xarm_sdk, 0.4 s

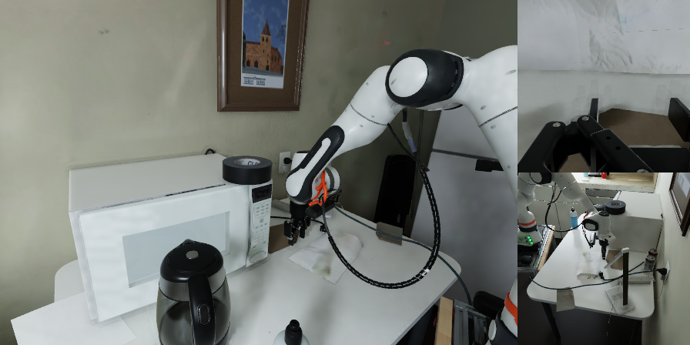R 573 -217 28, 0 1 -100, 11 99 0, 69. Camera 191 545 551, 58 -76 -30, -79 -61 4
arm.set_servo_cartesian([573.5, -217.0, 27.6, 179.7, -0.2, 173.6])
arm.set_gripper_position(672)

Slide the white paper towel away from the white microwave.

arm.set_servo_cartesian([571.6, -217.3, 19.9, 179.9, -0.2, 173.5])
arm.set_gripper_position(667)
